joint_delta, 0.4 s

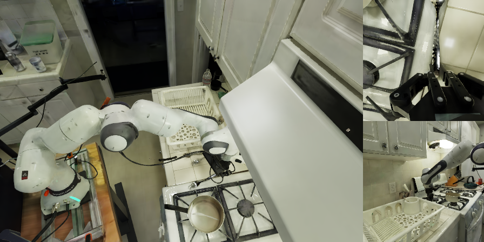R joints -6 59 -17 -67 10 121 -19, 700 -241 15, -11 -7 -99, 1 100 -7, 15. Camera 328 -537 966, 28 57 -77, 90 -44 0

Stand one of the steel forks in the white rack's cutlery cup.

R504461497468499486498485
